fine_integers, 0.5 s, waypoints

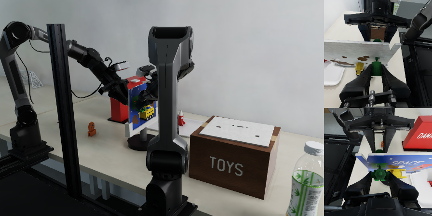R 250 -34 194, -7 70 -71, 100 9 -1, 44. L 242 32 200, 9 -74 -67, -99 -12 0, 26. Camera -507 -614 491, 79 52 -31, 55 -84 0
24972,-3416,19410,-16640,-18238,-6816,4375,24222,3209,20012,18403,-16310,8206,2554

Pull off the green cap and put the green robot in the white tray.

24861,-5542,19601,-16584,-18367,-6772,0,23764,5214,20417,18287,-16464,8224,0
